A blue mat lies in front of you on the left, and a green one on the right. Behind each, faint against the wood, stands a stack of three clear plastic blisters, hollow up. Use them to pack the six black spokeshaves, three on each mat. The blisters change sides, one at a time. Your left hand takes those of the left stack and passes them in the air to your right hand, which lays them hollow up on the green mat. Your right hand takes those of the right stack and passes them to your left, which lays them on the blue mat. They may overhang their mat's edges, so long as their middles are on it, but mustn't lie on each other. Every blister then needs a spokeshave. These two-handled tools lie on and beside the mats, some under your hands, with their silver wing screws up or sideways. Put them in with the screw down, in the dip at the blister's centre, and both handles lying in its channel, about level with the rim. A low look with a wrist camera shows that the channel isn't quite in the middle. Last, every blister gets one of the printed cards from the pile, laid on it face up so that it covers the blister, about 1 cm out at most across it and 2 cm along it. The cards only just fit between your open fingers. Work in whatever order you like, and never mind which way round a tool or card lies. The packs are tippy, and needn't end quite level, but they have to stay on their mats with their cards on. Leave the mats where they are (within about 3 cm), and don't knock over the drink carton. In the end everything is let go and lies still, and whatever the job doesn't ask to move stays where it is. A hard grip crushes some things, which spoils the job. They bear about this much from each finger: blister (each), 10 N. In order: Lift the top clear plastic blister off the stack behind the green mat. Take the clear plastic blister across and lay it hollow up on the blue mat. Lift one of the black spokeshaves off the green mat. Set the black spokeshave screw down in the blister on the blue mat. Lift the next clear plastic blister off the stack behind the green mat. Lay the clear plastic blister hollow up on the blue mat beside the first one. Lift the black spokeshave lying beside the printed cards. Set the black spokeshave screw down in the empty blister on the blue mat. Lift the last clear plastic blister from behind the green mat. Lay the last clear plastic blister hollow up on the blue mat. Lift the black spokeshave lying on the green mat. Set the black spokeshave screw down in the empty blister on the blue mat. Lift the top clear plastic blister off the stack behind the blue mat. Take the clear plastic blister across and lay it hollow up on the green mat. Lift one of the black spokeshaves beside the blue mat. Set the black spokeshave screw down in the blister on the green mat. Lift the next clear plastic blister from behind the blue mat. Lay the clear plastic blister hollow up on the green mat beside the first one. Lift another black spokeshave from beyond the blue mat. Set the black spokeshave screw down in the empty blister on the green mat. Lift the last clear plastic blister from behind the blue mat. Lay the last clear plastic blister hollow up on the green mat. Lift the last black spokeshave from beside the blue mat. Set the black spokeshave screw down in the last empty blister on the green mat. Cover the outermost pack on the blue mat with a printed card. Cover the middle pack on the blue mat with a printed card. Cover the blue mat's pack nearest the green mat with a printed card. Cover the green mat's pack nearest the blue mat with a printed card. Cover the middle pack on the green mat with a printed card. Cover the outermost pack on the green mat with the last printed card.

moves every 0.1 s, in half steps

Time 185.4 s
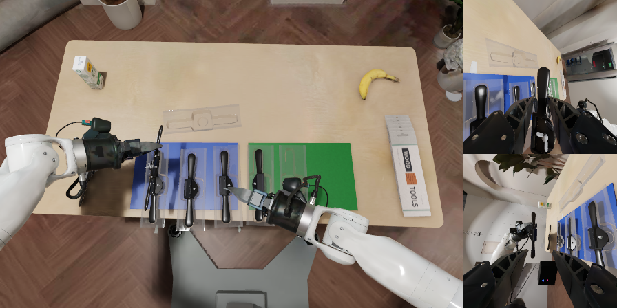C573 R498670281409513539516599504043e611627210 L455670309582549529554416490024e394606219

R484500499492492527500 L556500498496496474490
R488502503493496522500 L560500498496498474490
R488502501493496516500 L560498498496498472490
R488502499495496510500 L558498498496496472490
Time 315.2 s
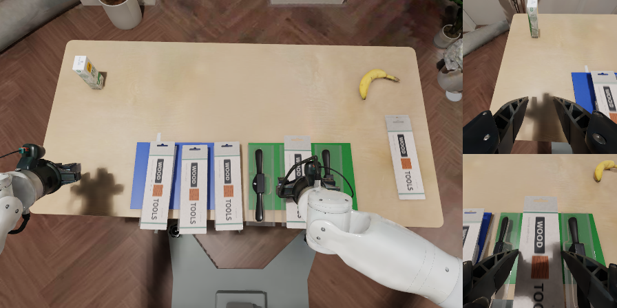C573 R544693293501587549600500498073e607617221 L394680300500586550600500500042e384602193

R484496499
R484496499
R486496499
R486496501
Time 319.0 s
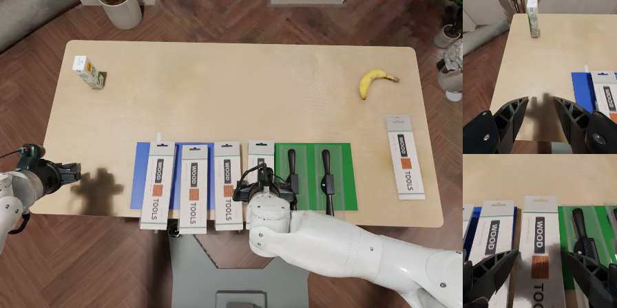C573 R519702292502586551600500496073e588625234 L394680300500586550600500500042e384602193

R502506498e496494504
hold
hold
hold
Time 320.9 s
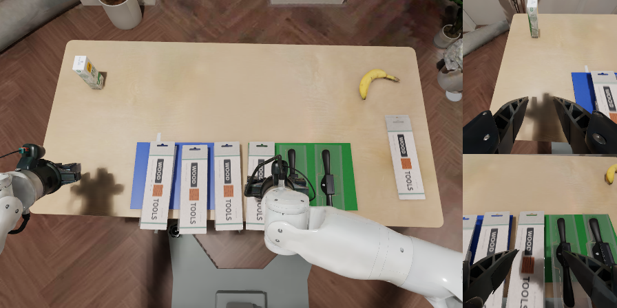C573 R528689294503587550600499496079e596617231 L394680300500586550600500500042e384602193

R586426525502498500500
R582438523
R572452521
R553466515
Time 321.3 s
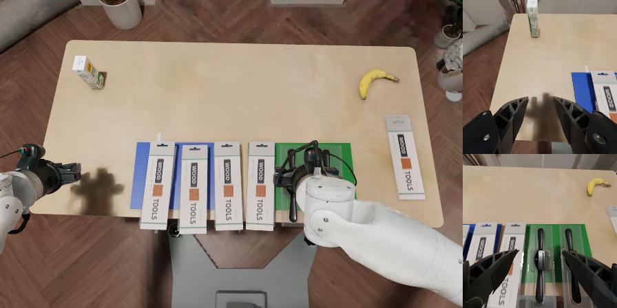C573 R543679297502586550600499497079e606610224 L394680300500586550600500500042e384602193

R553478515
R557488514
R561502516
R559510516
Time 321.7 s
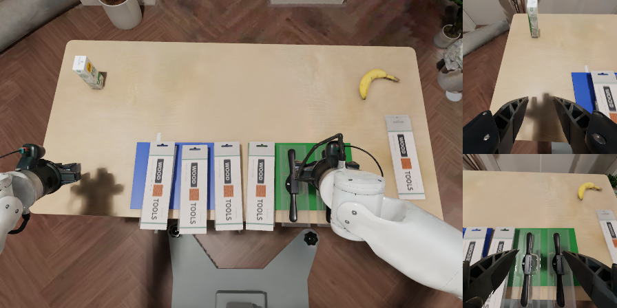C573 R554677300502586551600499498079e611608219 L394680300500586550600500500042e384602193

R557518510498500500500
R557524508
R559524508
R557524508
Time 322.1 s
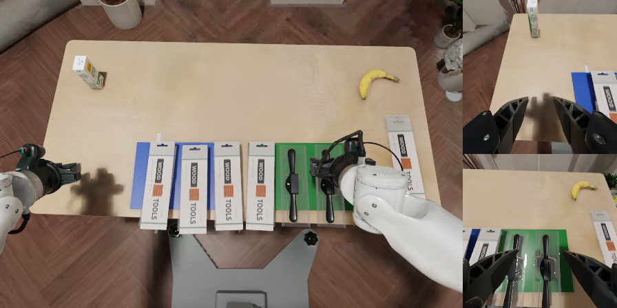C573 R564680303501586551600500498079e614608214 L394680300500586550600500500042e384602193

R557522508
R557522508498500498500
R557524508e511514479
R557524508e509514479
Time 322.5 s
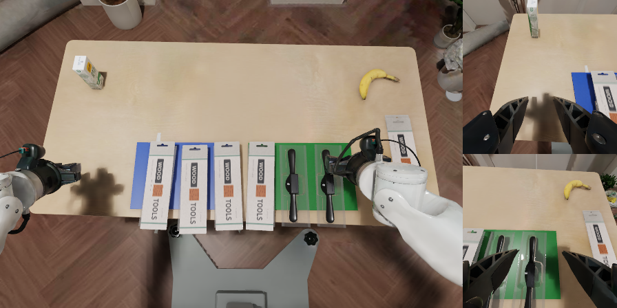C573 R575684305502586551600499499079e616609211 L394680300500586550600500500042e384602193

R555524507
R557522508500500500500
R557522508
R559526506
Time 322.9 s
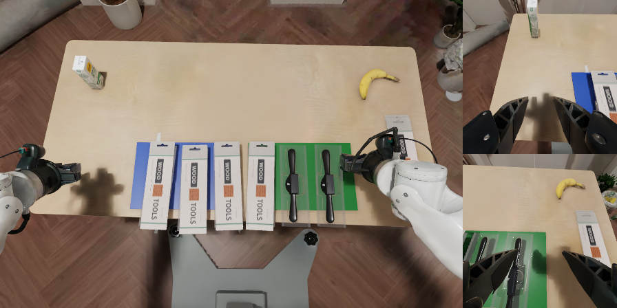C573 R585688308501586551600499500079e617610208 L394680300500586550600500500042e384602193

R557524506
R557524506498500500500
R557524506
R559524506
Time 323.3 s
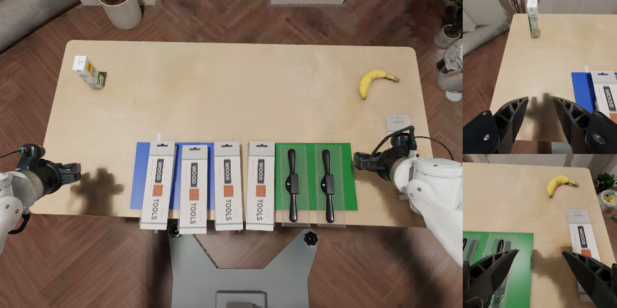C573 R596691310500586551600500500079e617610207 L394680300500586550600500500042e384602193

R557524506
R557524506496500498500
R553524509
R551522511
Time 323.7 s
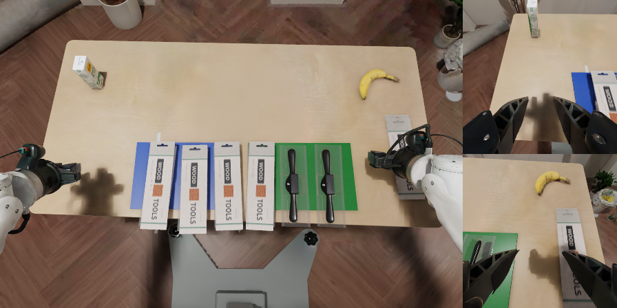C573 R607695312501586550600499501079e617611208 L394680300500586550600500500042e384602193

R551522509
R553522509
R551522509500498500500
R547522509
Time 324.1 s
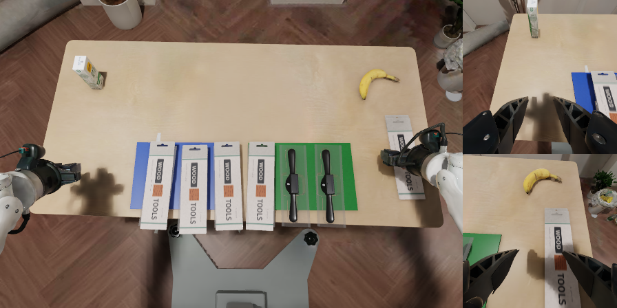C573 R618699314500586551600499502079e615612210 L394680300500586550600500500042e384602193

R530516504
R522514505
R522514505
R524514502
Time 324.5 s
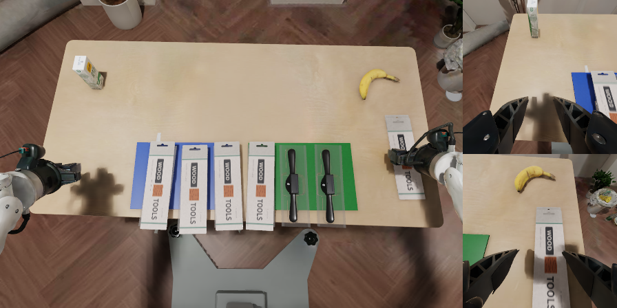C573 R623701315500586551600499501079e614613212 L394680300500586550600500500042e384602193

R512508501
R508508501
R510510501
R510510501
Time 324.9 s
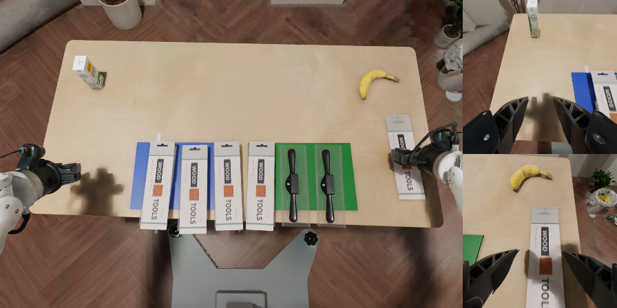C573 R626702316500586550600499501079e613613214 L394680300500586550600500500042e384602193

R508508501
R508508501
R510508501
R508508501
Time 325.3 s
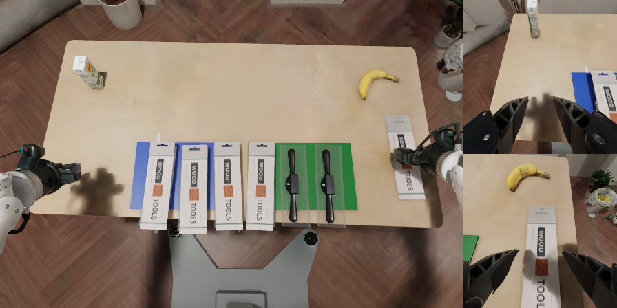C573 R628702316500586550600499501079e612614215 L394680300500586550600500500042e384602193

R502506500
R500506498
R498506498
R498506498
R498504498
R498504498
hold
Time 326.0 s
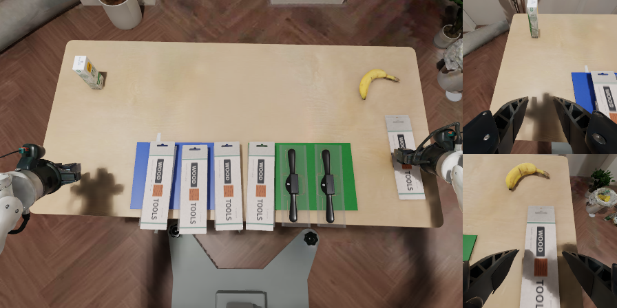C573 R628703316500586550600499501079e612614215 L394680300500586550600500500042e384602193

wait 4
R500504500
R502508498
R504516496
R504522494
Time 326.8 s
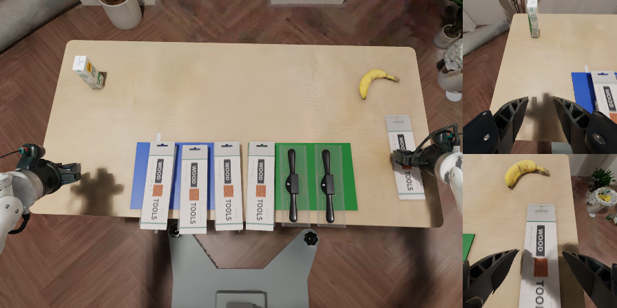C573 R628705316500586550600499502079e612615215 L394680300500586550600500500042e384602193

R501524492
R502522494
R502516496
R502512498
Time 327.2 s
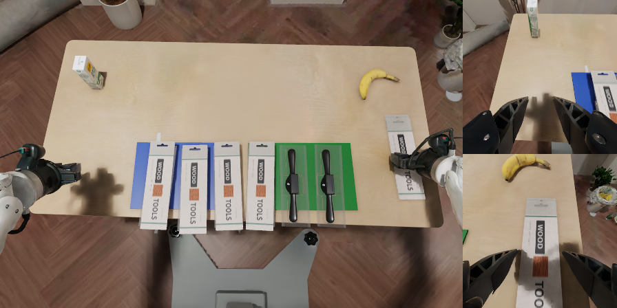C573 R629709315500586550600499502079e611617216 L394680300500586550600500500042e384602193

R502512500
R500512500
R500510498
R500510498
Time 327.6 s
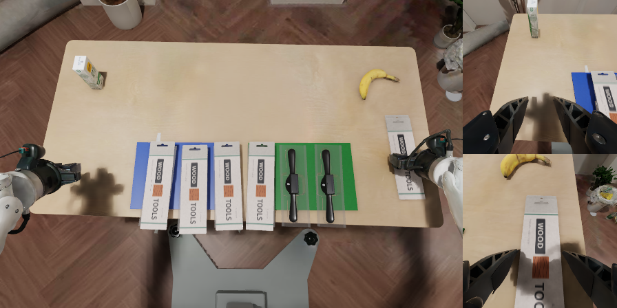C573 R629711315500586550600499502079e610618216 L394680300500586550600500500042e384602193

R502510500
R500506500
hold
hold
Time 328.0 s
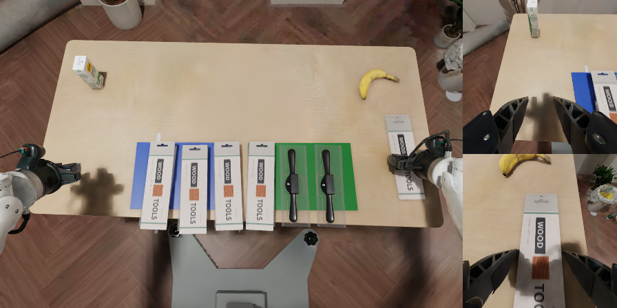C573 R629712315500587550600499502079e610618217 L394680300500586550600500500042e384602193

hold
R500500500500500500488
R500500500500500500488
R500500500500500500493
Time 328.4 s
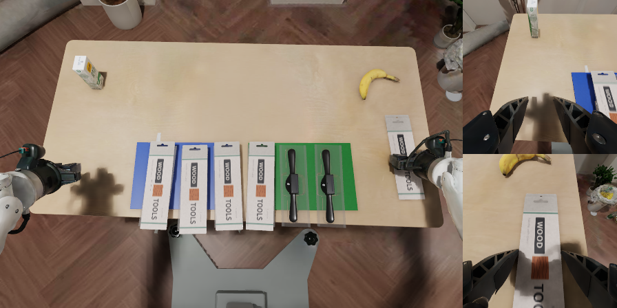C573 R629712315500587550600499502074e610618217 L394680300500586550600500500042e384602193

R500500500500500500494
R500500500500500500494
R500500500500500500504
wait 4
R500496500
R500492500
R500482500
R504472500
R504478502
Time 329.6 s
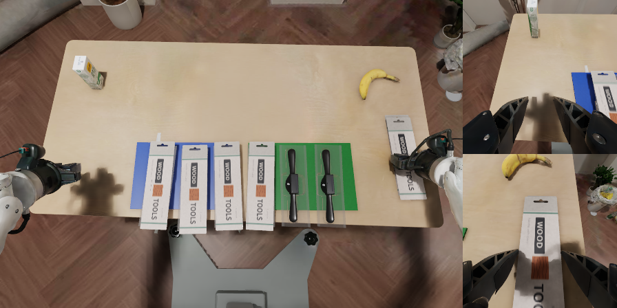C573 R628709314500587550600499502074e611617216 L394680300500586550600500500042e384602193

R504488504
R502494502
R502496502
R502496502
R502496502
R500496502
hold
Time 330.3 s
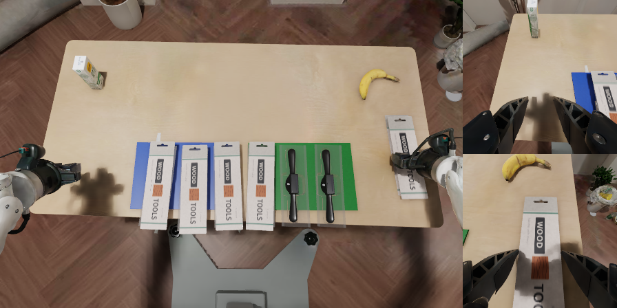C573 R628708315500587550600499502074e611616216 L394680300500586550600500500042e384602193

hold
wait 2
R500496500
R500492500
R498476500
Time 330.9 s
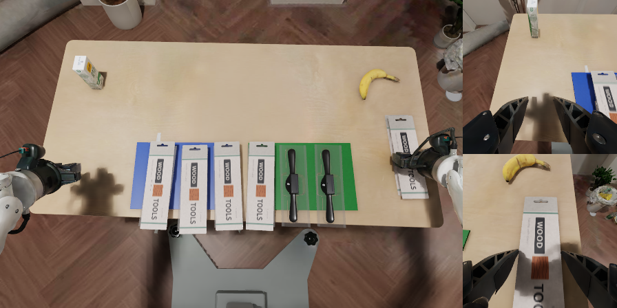C573 R628707315500587550600499502074e612615215 L394680300500586550600500500042e384602193

R496462498
R480442495
R465432490
R443428486
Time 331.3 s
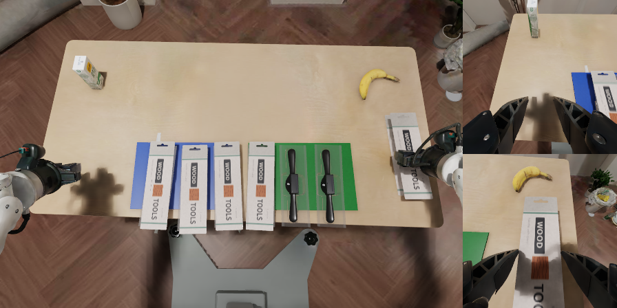C573 R623696312501587549600498501074e616611210 L394680300500586550600500500042e384602193

R428432479
R424448479
R430462478500500500500
R451478483
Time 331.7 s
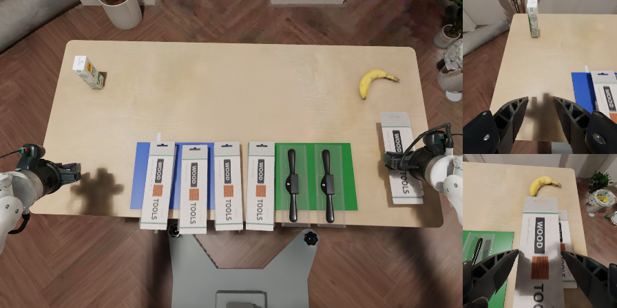C573 R610687308501587549600498500074e620607203 L394680300500586550600500500042e384602193

R453490487
R449498483
R441504482
R445512479
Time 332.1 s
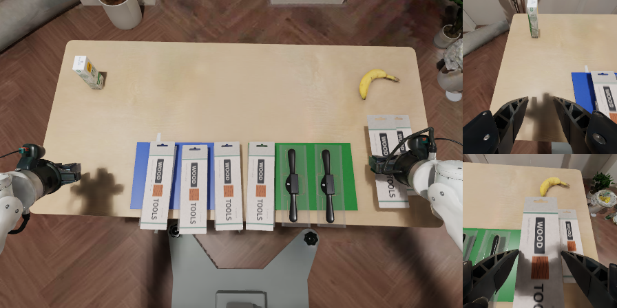C573 R600686305502587550600498500074e620607202 L394680300500586550600500500042e384602193

R447514479
R445514479500500502500
R443514480
R443514480
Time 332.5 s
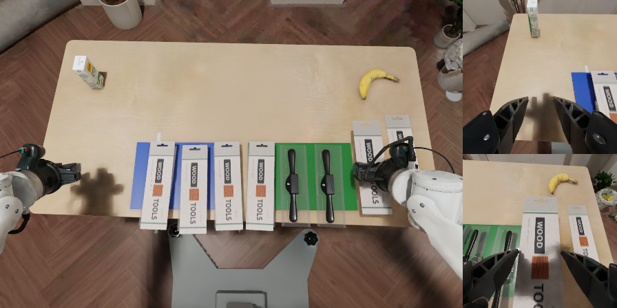C573 R590688302502586550600498499074e620608202 L394680300500586550600500500042e384602193

R443514480
R441514480498500500500
R440516478
R438516478e493522510
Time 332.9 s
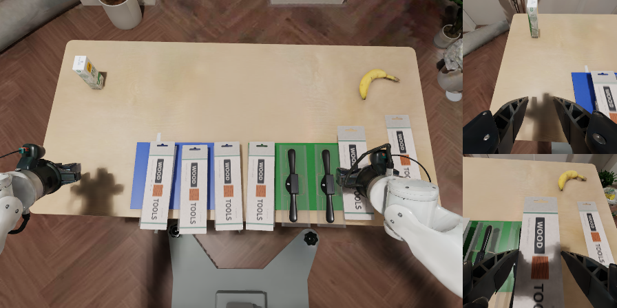C573 R580689298503586550600498499074e619610204 L394680300500586550600500500042e384602193

R442516478e493524508
R447516479
R463514484
R469510490
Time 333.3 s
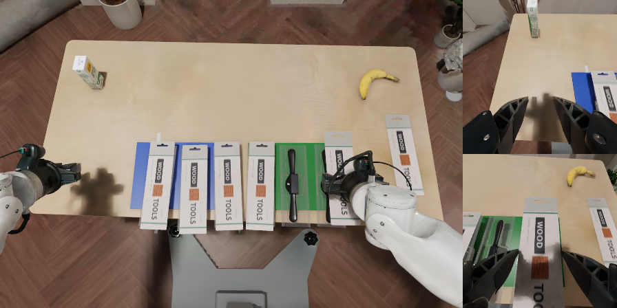C573 R572691295502587550600498499074e618613206 L394680300500586550600500500042e384602193

R471508490500502502500
R471508490
R481508491
R486508493
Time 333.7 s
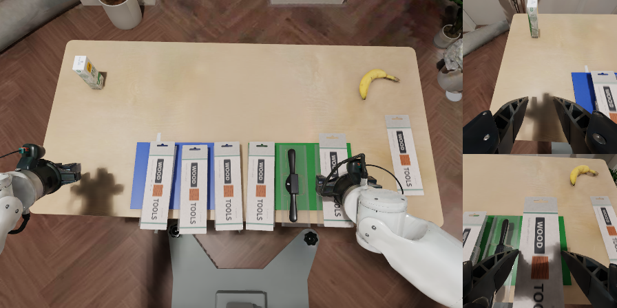C573 R568691294502586550600499498074e617614207 L394680300500586550600500500042e384602193

R484508493
R484508493
R486508493
R487508491
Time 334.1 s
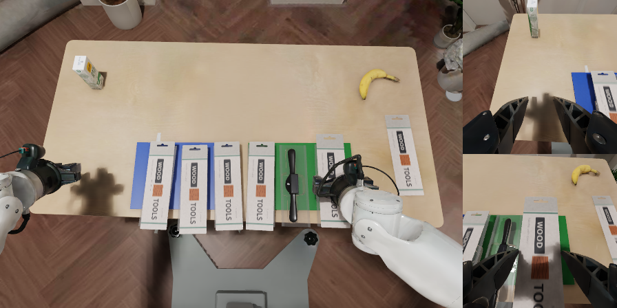C573 R566692294502586551600499498074e616614208 L394680300500586550600500500042e384602193

R485508491
R485508491
R490506495
R494506494
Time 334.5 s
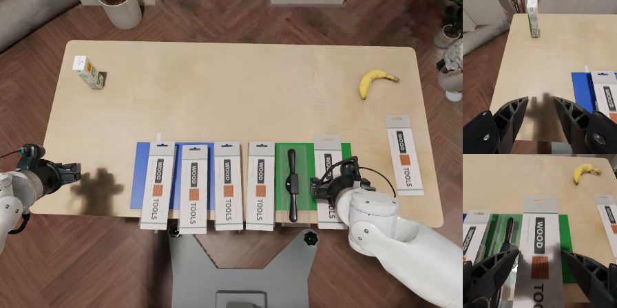C573 R565692293502586550600499498074e616615208 L394680300500586550600500500042e384602193

R496506496
R496506496
R496506496
R496506496
R498504496
hold
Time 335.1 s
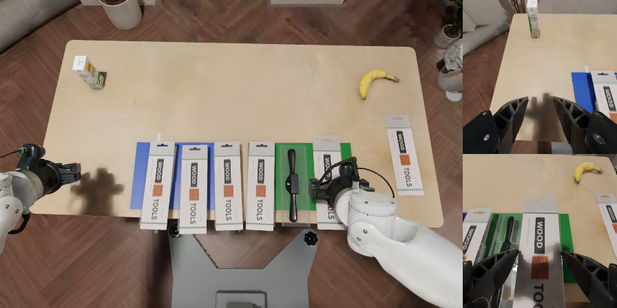C573 R564693293502587550600499498074e616615209 L394680300500586550600500500042e384602193

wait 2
R494502500
R490502501
R476504500
R468504498
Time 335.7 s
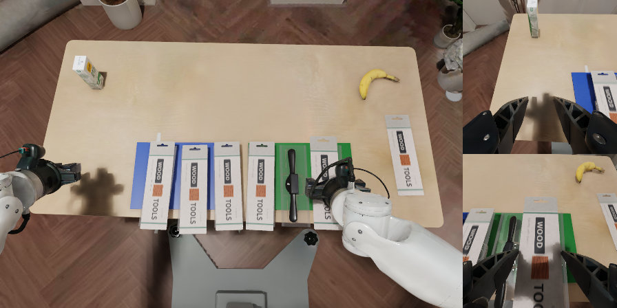C573 R561693293502587550600499498074e615616211 L394680300500586550600500500042e384602193

R454506497
R446508499
R442508498
R446508499
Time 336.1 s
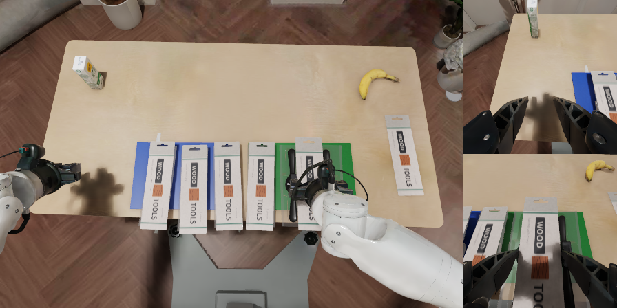C573 R551694292502587550600499498074e610618216 L394680300500586550600500500042e384602193

R466506500
R472512500
R476516500502502500500
R480512499e488520507
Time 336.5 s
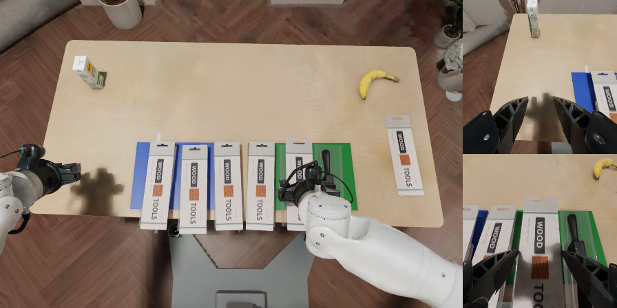C573 R545696292502586551600499498074e607621219 L394680300500586550600500500042e384602193

R488516499
R492518501
R494514500
R498512502
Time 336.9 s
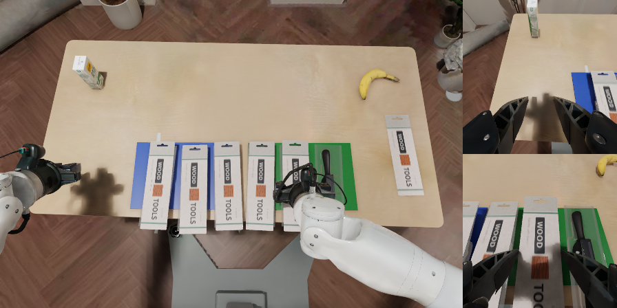C573 R544699292502586551600499498074e606623219 L394680300500586550600500500042e384602193

R500514502
R500514502
R500512500
R500510502
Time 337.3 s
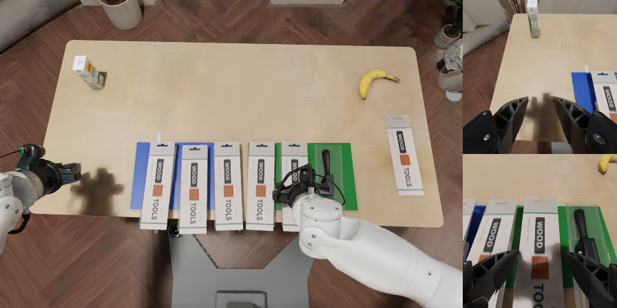C573 R544702292502586551600499498074e605624220 L394680300500586550600500500042e384602193

R500510502
R500506502
hold
hold
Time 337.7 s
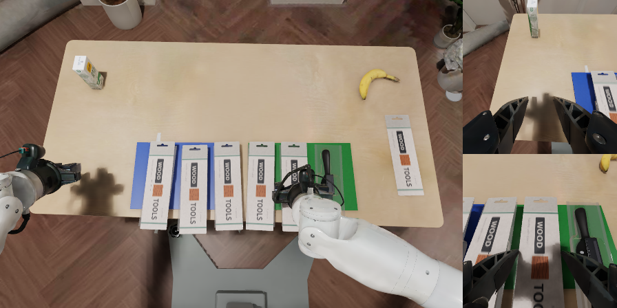C573 R543703292502586551600499498074e605625220 L394680300500586550600500500042e384602193

hold
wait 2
R500500500500500500514
R500500500500500500506
R500500500500500500505
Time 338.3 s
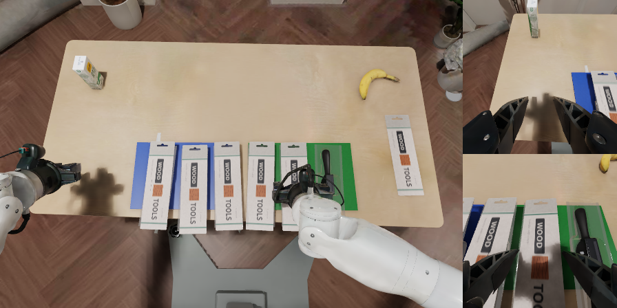C573 R544703292502586551600499498078e605625220 L394680300500586550600500500042e384602193

hold
hold
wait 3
R500492500
R500486500
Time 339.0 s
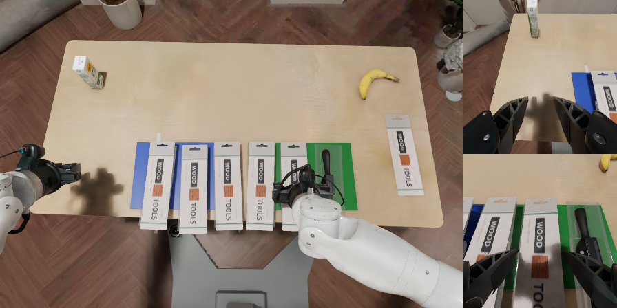C573 R543702292502586550600499498079e605624220 L394680300500586550600500500042e384602193

R508466503
R519448509
R539432518
R555426521
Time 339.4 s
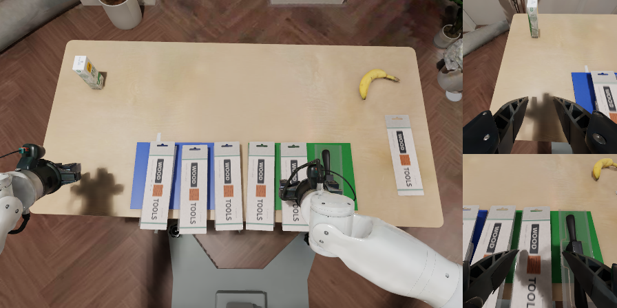C573 R548693293502587549600499498079e609620217 L394680300500586550600500500042e384602193

R576422527
R586422531502500500500
R584436529
R576450527e524484464
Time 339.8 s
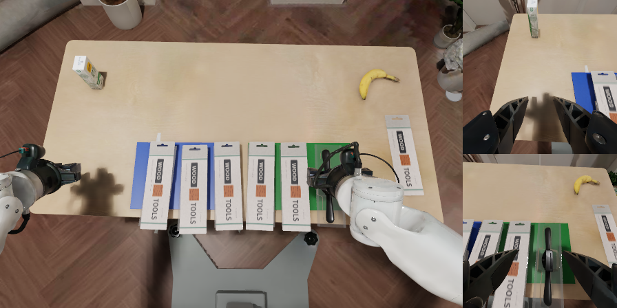C573 R563681297501587550600499499079e615613211 L394680300500586550600500500042e384602193

R555466519e514494475
R553486515
R557498514500498500500
R563508516
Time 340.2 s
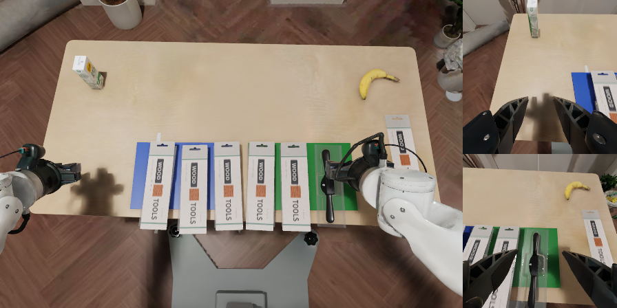C573 R573678301500586550600499500079e617612207 L394680300500586550600500500042e384602193

R559516514
R555522511
R555524509
R555526511
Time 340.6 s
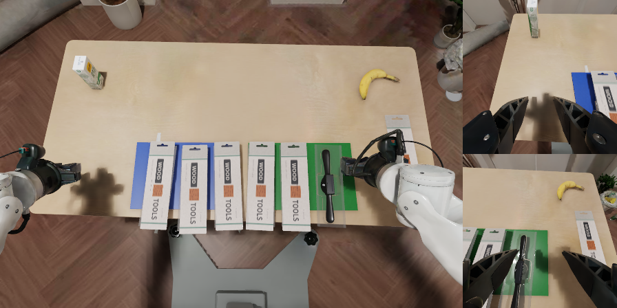C573 R583682304500586551600500500079e618612204 L394680300500586550600500500042e384602193

R555526511
R555526509
R555524509
R555524511
